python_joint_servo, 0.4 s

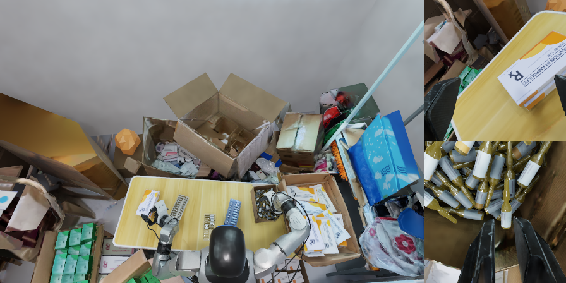R joints -89 -69 97 14 100 68 0, 266 -261 104, 2 -8 -100, 37 -93 9, 14. L joints 2 42 15 -31 -56 59 72, 235 382 144, 46 81 -36, 66 -58 -48, 81. Camera -87 45 1249, 57 3 -82, 5 -100 0
right.servo_j([-1.546, -1.209, 1.689, 0.242, 1.751, 1.179, 0.002])
right.gripper.move(0.014)
left.servo_j([0.033, 0.730, 0.270, -0.548, -0.978, 1.027, 1.251])
left.gripper.move(0.081)

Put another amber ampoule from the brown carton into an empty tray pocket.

right.servo_j([-1.478, -1.176, 1.668, 0.276, 1.712, 1.133, 0.003])
right.gripper.move(0.013)
left.gripper.move(0.082)
